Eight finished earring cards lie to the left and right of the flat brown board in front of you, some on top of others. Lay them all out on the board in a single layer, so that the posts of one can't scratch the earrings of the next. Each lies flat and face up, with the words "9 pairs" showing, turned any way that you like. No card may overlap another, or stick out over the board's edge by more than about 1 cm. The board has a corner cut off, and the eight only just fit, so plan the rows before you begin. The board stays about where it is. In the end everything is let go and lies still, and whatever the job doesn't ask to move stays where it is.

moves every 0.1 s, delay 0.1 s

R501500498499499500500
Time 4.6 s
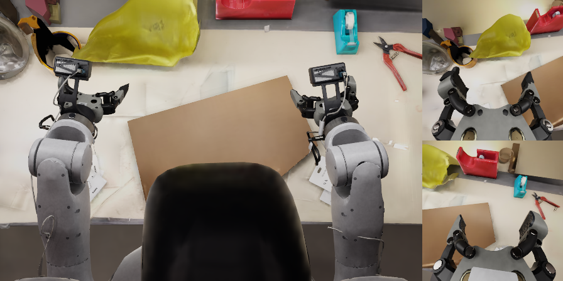C579 R558781335486559580598499518121e572774213 L438777336511559580599499488121e430770213

R502501495498498500500 L500500499500501500500
R507505485493493498495 L499501496499505500500
R512509475488488496495 L497502494498508501500
R519515467485484494491 L493504489496512502500
R522521462483481492494 L492506486495516502500
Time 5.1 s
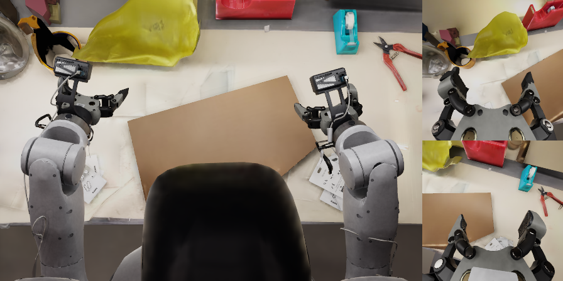C579 R559784327477569568595500532116e578772213 L438777334519561577597499478121e426769213

R525529459482480490491e558476495 L488509483494521503494
R525532459482480488494e562469495 L487512480493524504494
R527536456482480485491 L485514479493526505492
R524536457483480485494 L486516478493527506495e442472505
R522537457484479485491e541467500 L485518478494527507494e440466505
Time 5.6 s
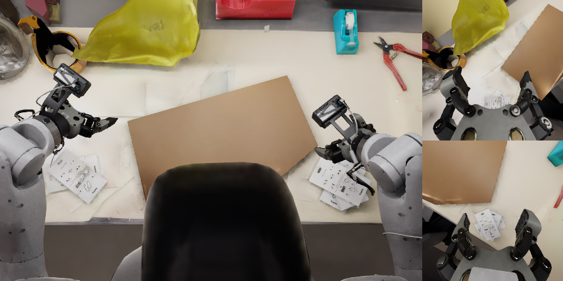C579 R569798306473590533576499565103e601761211 L435783324545570555578499438113e408763215

R521537457485479484494e541463502 L485522476494529508500
R522537460487482484493 L487523476495528508495
R518534466489485486495 L487522477496528509500e448445516
R510523478493490492500e517480506 L488522477496528509495e432410526
R504513489497495496500e519478509 L482526472496529511500
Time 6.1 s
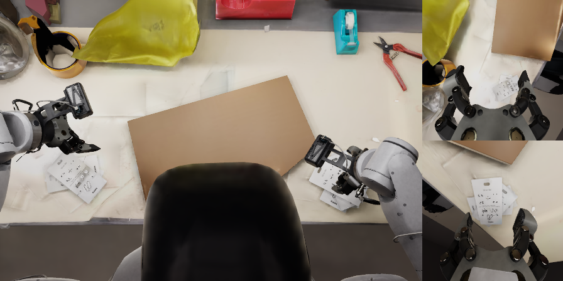C579 R578815288490599507552500585092e614750211 L431792312557579524537501407106e383743221

R506505496499498497500 L480528469497531512494e469410545
R503501498 L477529467498533512495e486427545
Re511485508 L473529465499536513494e494440542
Re514481511 L467532461500540514500e499453536
R504500500 L464534458501543515495e502466529
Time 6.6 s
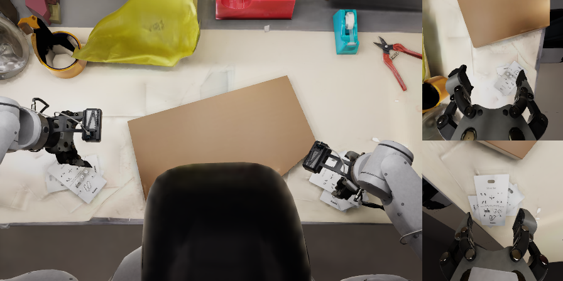C579 R578818286491600505550500587092e619743214 L430802303552586501496503400098e371716236

R502500500 L463535458502544515500e503478522
Re507488507 L471531464502537513500e503488516
Re509485509 L482525474502528509500
R504500500 L494516485501517504500
L499510492501510502500
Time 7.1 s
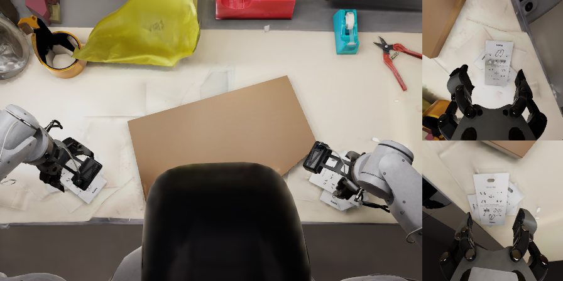C579 R579817286492600505550500587092e623737217 L418816289529594482443502418095e372709244

L500506496501505501500
Re505491506 L501503498500503500500
Re505491506
R503500500 Le501495504
Le500495503
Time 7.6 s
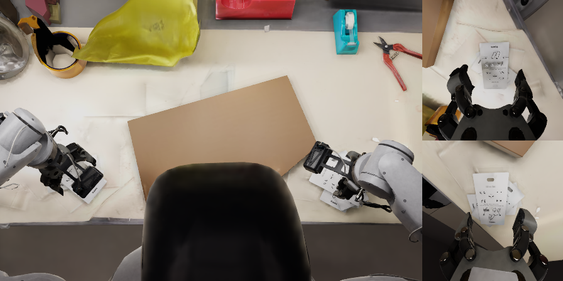C579 R579817286492600505549500587092e624735219 L418818287527594480437502422095e372709246

hold
hold
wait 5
R498501500500499495500 L500506499501499500494
R496503500500499490500 L500512499501498500494
R490506500500498491500 L500517497499498500492
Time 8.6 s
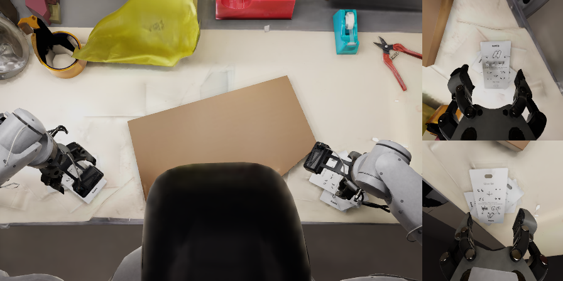C579 R581818286499600504549497587092e624736220 L418820287527595482438503422091e373709247

R489509500500498493500e492513513 L500520498499499500495
R492510500500499495500e497504513 L500518497
R498510501500499496500 L500515497
R500509501 L500510498
R499508500 L499506498e503497507
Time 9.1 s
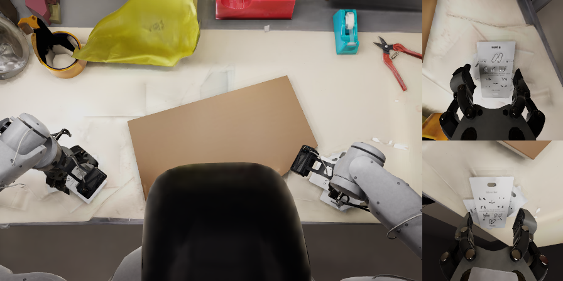C579 R578823286509599505547491588092e620741224 L418827287527595482439502421086e374712250

R499505500e503494506 L500503498500500500494e502495506
R499503500e505491507 L499501500500500501494
R502500501500499500494 L500500500500500500488
R501500500500500500494 L501500499500501500488
R500500500500500500488 L500500499500500500488
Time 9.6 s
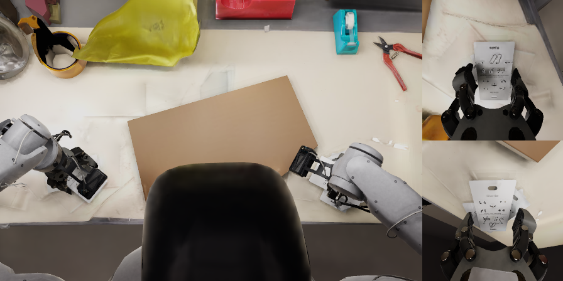C579 R577825286509599505547492588088e621740226 L418829287527595482439502421077e375711251

R500500500500500500488 L500500499500500500488
R500500500500500500488 L500500499500500500494
R500500500500500500488 L500500499500500500494
R500500500500500500488 L500500499500500500494
R500500500500500500488 L500500499500500500504
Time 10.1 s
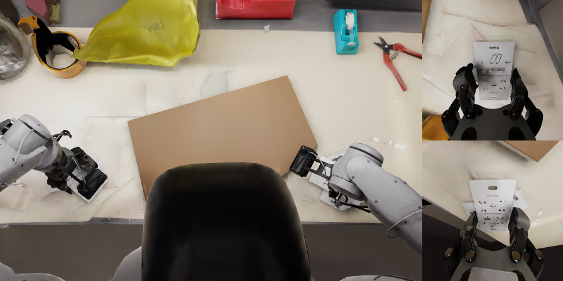C579 R578825286509599505547492588068e621740226 L418829287527595482439502421076e375711251

R500500500500500500488
R500500500500500500494
R500497500500500500494 L501497499
R500494500500500500494 L500494499
R500484500500500500504 L500480501
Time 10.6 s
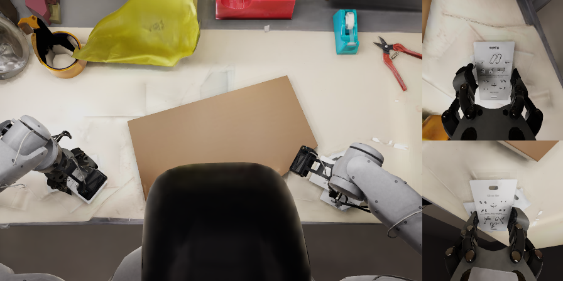C579 R578824286509599504547492588067e621740226 L418828286527595482439502421076e375711250

R500475500 L500467502
R497474505501497500500e508483509 L508465505501498499500
R493477508501495501500e506486512 L513469506501495499500
R481483519501487502500 L533478509501486499500
R469488528500479504500 L550486513501478500500e504501509
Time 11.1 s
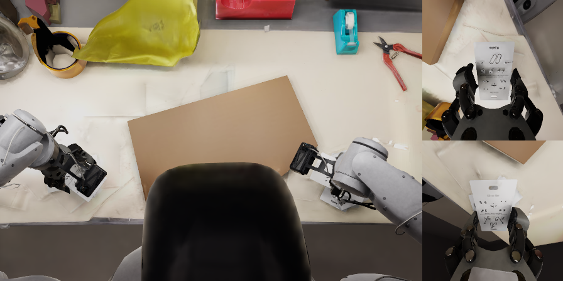C579 R575814288508600504542493591067e623736230 L422815288528595484446502416076e372706246

R458495533499476506500 L562493510499475499500e509506519
R457498536499476506500e479515539 L565497511499473499500
R455499536499476506500e478509544 L568499510499472499500
R458497538499475505500 L567501508499473499500
R458505535498476505500 L562509508499475500500
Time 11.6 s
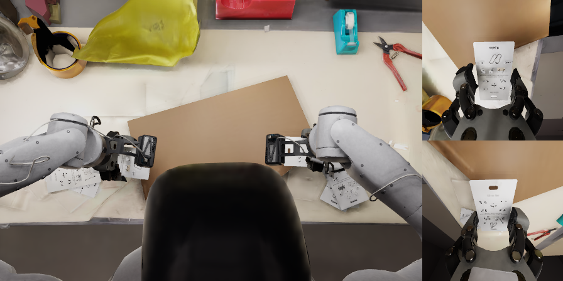C579 R556813303497600502499498600067e613743246 L452812295532595501494503400076e378711255

R460512533498478504500 L560516507499477499500
R472519521498485503500e477501528 L541524503499485499500e525533517
R482522512499492502500e490489524 L523528500499493500500e518529507
R496516505500497500500 L508522500500496500500
R501508503 L504511500
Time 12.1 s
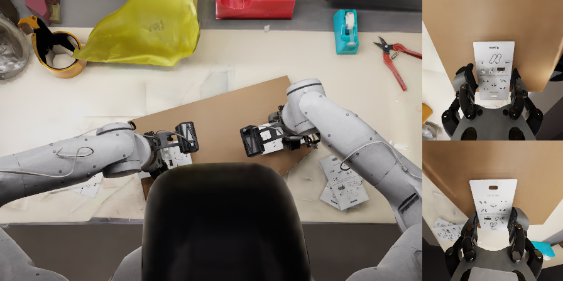C579 R542821314491600498472500596067e602745260 L473822298531595509524502403076e389723265

R500503501500500500514 L501505502500500500514
R499502499499499500513e503487509 L501502501500500500510
R499501499500499500509e503487509 L501501500500500500506
R504499502
hold
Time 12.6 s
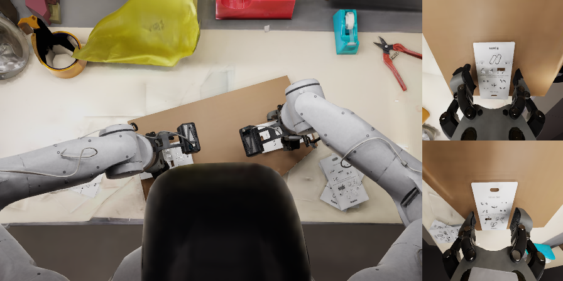C579 R542822314491600498472500596079e603742263 L473824299531595510524502403086e390725266

hold
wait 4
R500490500 L500488500
R500480500 L500477500
R503477500500503500500 L497472503
R506480498500506499500e512477506 L492474502
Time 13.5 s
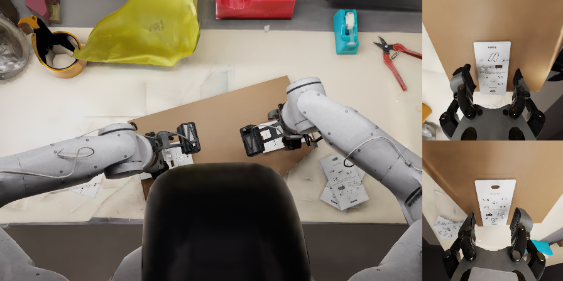C579 R542817314491600497472500596079e605739262 L473819298531595509524501403086e388723264

R517486490500517499500e521476495 L475482499
R528490484501527499500 L462488497
R538496475500534499505 L448494497501500500500
R540500470499538500505 L444497495
R542501469499540499506 L440499495500500501500e476486459
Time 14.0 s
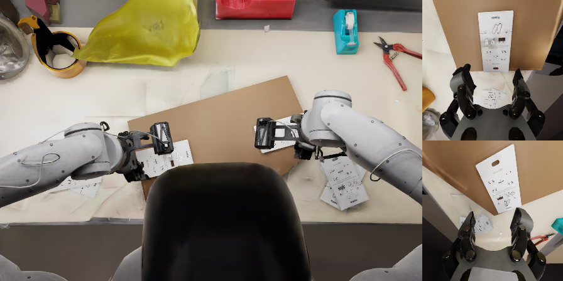C579 R553812307491600502517499599081e616731255 L456812296532594509523502403086e378714254

R542501469499540499500 L441499495e480487460
R540501469499539500500 L441500496501500500500
R541502468499539500500 L440501495
R538508471499536499500 L445510495500500501505
R535514473499533499500 L450519495500500501505
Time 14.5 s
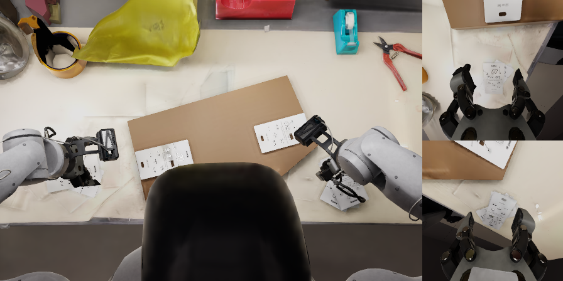C579 R572813293494600508579500561086e627722237 L427813293532594509521502402086e369707237

R523514481499521500505 L467518495
R514511487498510499505 L481513496
R505506495499504500500 L494506498
R502503497 L498502499
R501501498
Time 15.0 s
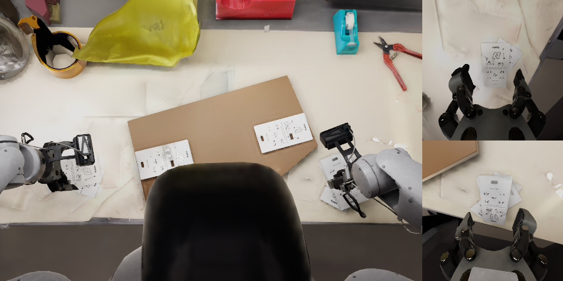C579 R580817287497600509593500538090e629717230 L415819292531595509521503402089e368707234

R500501498
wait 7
R501505500501500496494 L502506500500500500494
R501510500503501492494 L504512500499500500494
R497515499502500493493 L503518499499500500494
R495517498501500496500 L502521500
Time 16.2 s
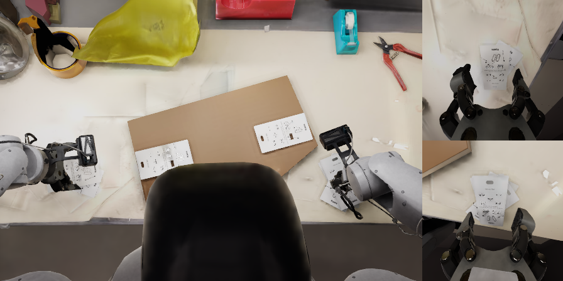C579 R582820287504599511593492537085e629719231 L416822292532594509521502402085e369708236

R498515499 L500519499
R499513499 L499516499
R500508500 L499510499
R500505500 L499506499
R500502501501500500494 L499503500500500500494
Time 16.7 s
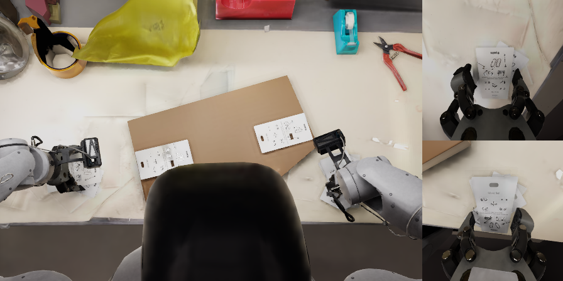C579 R581826286506599511593490536082e627724234 L417829292532594508520502402083e370712239

R500501501500500500494 L499502501500500500494
R500500501500500500488 L498501500500500500488
R500500501500500500488 L498501501500500501488
R500499502501500500488 L498501501501499501488
R500499502501500500488 L497502501501499501488
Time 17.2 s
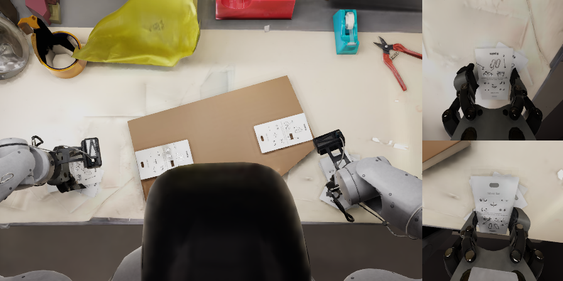C579 R581827286506599511593490536070e627724234 L417829292533594508520501402072e371712239

R500500501500500500494 L497502500500500501488
R500500501500500500494 L497502500500500501494
R501499501500500500494 L497502500500500501494
R501499501500500500504 L497502500500500501494
L497502500500499501504
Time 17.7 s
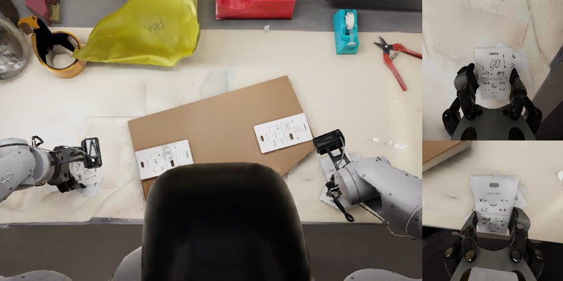C579 R581827286506599511593490536070e627724234 L417829292533594508520502402071e370712239

L497502500
R501496501 L497499500
R500494501 L497496500
R499482502 L497480500
R499472501 L499465501
R498470506502498500500 L502462506
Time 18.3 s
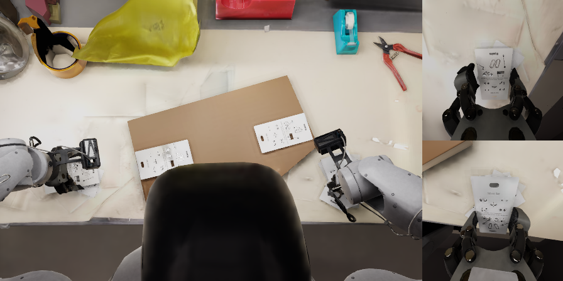C579 R581822285506599510593490537070e628722233 L417825291532595507520501402071e370710237

R496473508501496500500 L505466507
R485481519501486500500 L516476513
R475487530502478500500 L527484518
R464493541501471500500 L539491523501499499500
R459497548501466501500 L545496526
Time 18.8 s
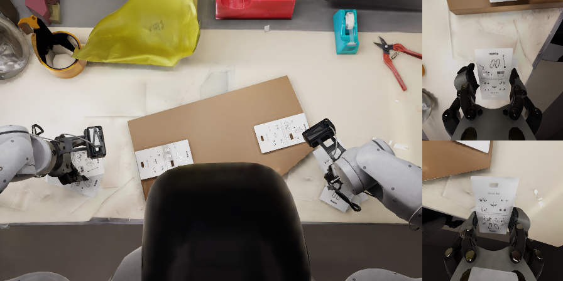C579 R574813293504599512581490558070e626722237 L424813296531595508522501402071e370707237

R455499551502464501500 L548498528
R456499549501464501500 L547498528501499500500
R455499549500464501500 L546498528e520523531
R457498551501465500500 L546498527500499500500e523524530
R455499550501465501500 L547500527
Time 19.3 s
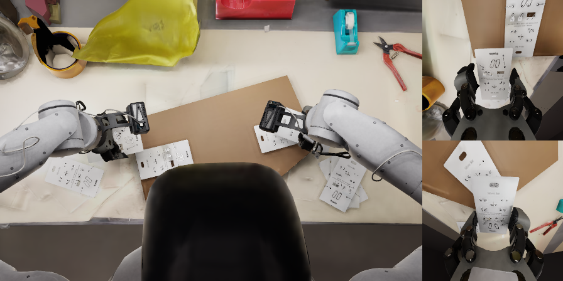C579 R554813317495599511527491596070e613732258 L448812309531595509523502403071e378716254

R455499549501465501500 L547500526500498500500
R461505543501470500500 L540507524
R466512536501475500500 L535514521
R478520521500484500500 L520523513
R487523510500493500500e480498513 L509529505
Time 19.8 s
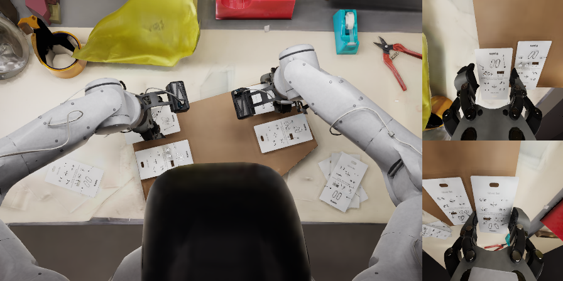C579 R536816338489599508473489596070e594734275 L468816321531594510525502403071e392725268

R495518502e491492509 L501522501e508514498
R501508502 L500512499e503510497
R501502503500500500516 L500504501500499500514
R499501501500500500516 L499502501500499500509
R499501500500500500511e500490505 L499501501500499500505
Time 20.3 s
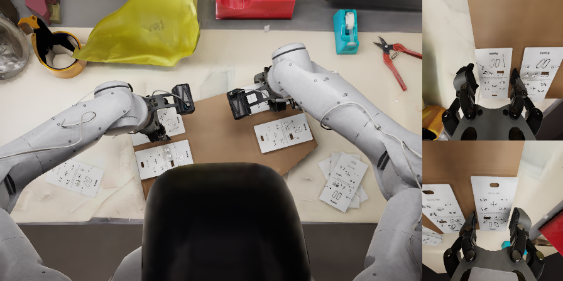C579 R534822339489599507469490595078e589733278 L470823321531595510525502403077e396730268

Re500489505
R501499502
hold
hold
hold
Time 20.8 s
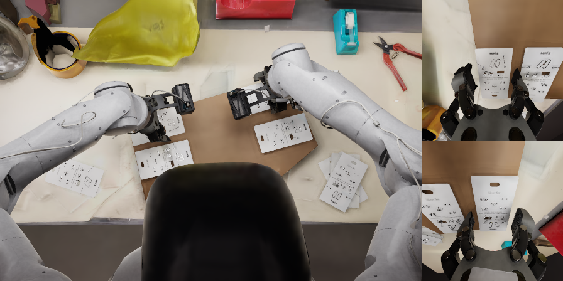C579 R534822339489599507469490595085e589730279 L470824321531595510526502403080e396730268

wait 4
R499490500 L500488500
R500480500 L500476500
R503476497501498500500 L497472500501501499500
R507478494501496500500e515477501 L493475498501502499500
R521486477499491500500e527475493 L478483487500507500500
R535490465499486498500 L465488479501512500500
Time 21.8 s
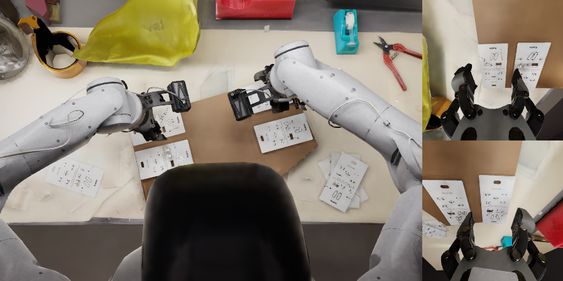C579 R535814336488599506465490593085e595724278 L467814319532594509523501403080e391726266

R546496452497482497500 L452495473501514501500
R548498446497480498500 L449498469500515500500
R552499445497480498500 L447500468500515500506e472486463
R552499444497480498500 L446501466500514501506e476486463
R551499445498481497505 L448501466499514500506
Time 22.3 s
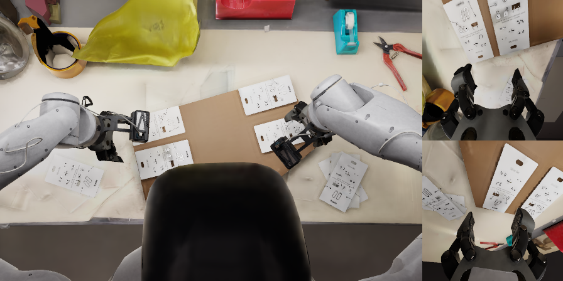C579 R557812312490599499434494575085e614712266 L443812305533594501496503400083e377717251

R549500444498481497505 L447501467499515500500
R543507448498483498500 L451511470500513501500
R538515453498485499500e516488468 L456520471500512501500
R525514468498491499500e507490484 L471519478498508501500
R515509483498496499500 L483513488498503501500
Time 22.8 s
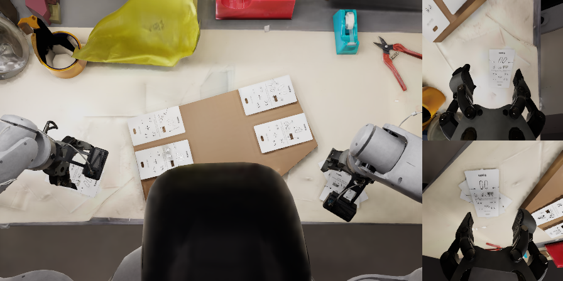C579 R578817287495600493414499550089e625704249 L420817290532594493471503404087e370711238

R505504495 L495506496
R502502498 L498503498
hold
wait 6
R500505499501500500494 L500506498
R500511498501500500494 L500513497
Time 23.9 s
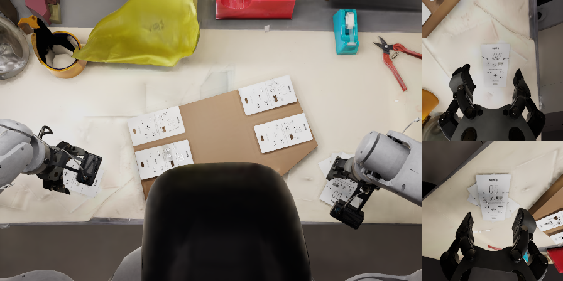C579 R581819285496600493412500548088e626703248 L417819289532595492469502405087e370712238

R500517497 L500519496
R500520498e492502517 L500521497
R500517498e492501517 L500519498
R501514497 L500516498
R501509498 L500510499
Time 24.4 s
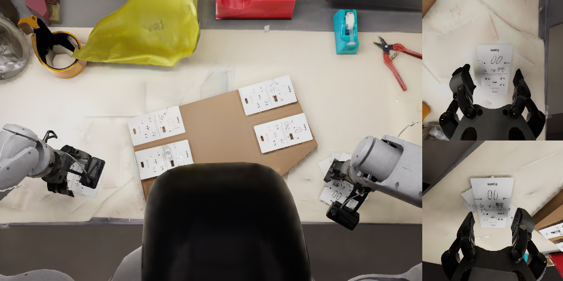C579 R580826285495600494412499548084e624705253 L417828288532595492469502405087e372715241

R501506498 L500506499
R500503500499500500494 L499503500500500500494e501496505
R500501500499500500494e496496507 L500501499500500500494e500495505
R499500500500500500488e497495506 L500499500500500500488
R501500500500500499488 L500500500500500500488
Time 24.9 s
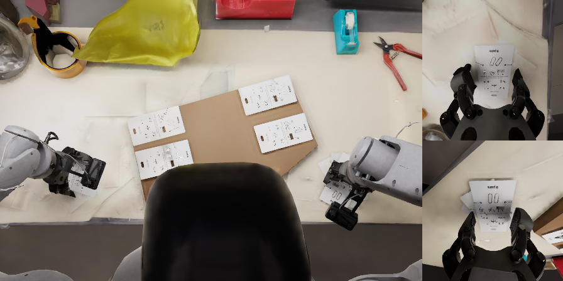C579 R580829284495600492413500549077e622705255 L417830288532594491469502405082e372715242

R500500500500499500488 L500500500500500500488
R499500500501499500488 L500501500501500500488
R499500500501500500488 L499501500501500500488
R500500500500500500488 L499501500500500501488
R500501499500500500494 L499502500500500501494
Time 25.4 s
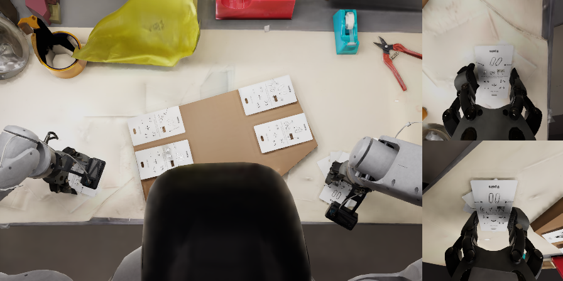C579 R581828284496600493412500548067e622704256 L417830288532594492470502405071e372715242

R500501499500500500494 L499502500500500501494
R500501499500500500494 L499502500500500500494
R500500499500500500504 L499502500500500500504
hold
hold
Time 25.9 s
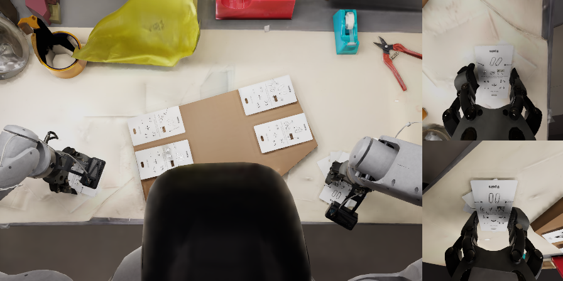C579 R581828284496600493413500548067e622704256 L417830288533594491470502405071e372715242

hold
R500498499 L499498499
R500495499 L499495499
R500480499 L499479500
R500468499 L500464501
R497466503e506480487 L502461504
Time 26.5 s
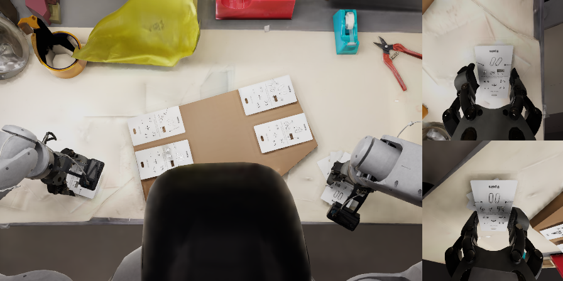C579 R581823284497600492412501548067e623702254 L417825286532594490469501405071e371713241

R495470504e502481492 L504465503
R485478509500503500500 L512475500501497500500
R474486514500507501500 L519483499501495500500
R460494522500509501500 L531492494501494500500
R451499525500511500500e471500546 L538497493501492500500
